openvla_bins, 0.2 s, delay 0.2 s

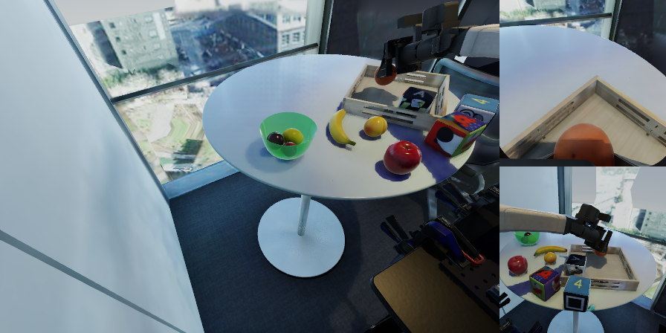R 475 -317 767, -13 -26 96, 98 -21 8, 63. Camera 447, -8 -69 -71

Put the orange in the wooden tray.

128 130 135 128 128 129 198
